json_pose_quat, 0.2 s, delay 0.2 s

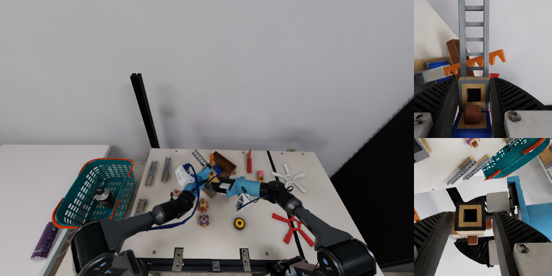R 293 -23 191, 37 84 -40, -70 53 47, 48. L 358 21 196, 87 -34 -36, 15 -51 84, 32. Camera -87 36 853, 70 -2 -71, 1 -100 3
{"right": {"position": [0.293, -0.023, 0.191], "rotation": [0.362, -0.254, 0.796, 0.413], "gripper": 0.048}, "left": {"position": [0.358, 0.021, 0.196], "rotation": [0.387, 0.767, 0.305, 0.412], "gripper": 0.032}}

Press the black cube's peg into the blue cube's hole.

{"right": {"position": [0.298, -0.022, 0.196], "rotation": [0.370, -0.255, 0.793, 0.410], "gripper": 0.047}, "left": {"rotation": [0.386, 0.768, 0.305, 0.411], "gripper": 0.000}}
